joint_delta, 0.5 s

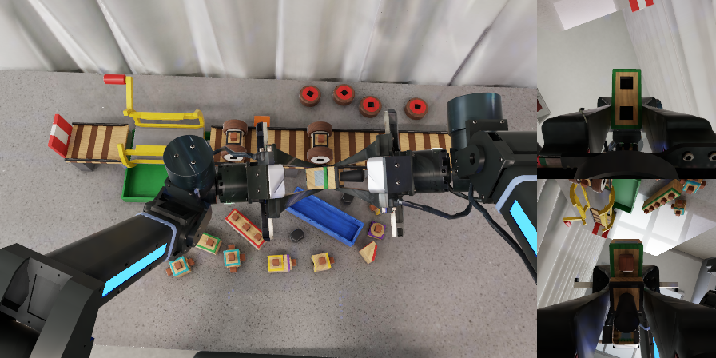R joints -1 100 71 -49 -65 -99, 341 -98 306, 10 90 -42, -94 -5 -33, 31. L joints -23 112 52 50 62 29, 344 -64 291, 7 -100 -7, 94 4 34, 31. Camera 150 3 845, 33 1 -94, -1 -100 -1

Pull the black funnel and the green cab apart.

R483485484527500519469 L519504491488491502469
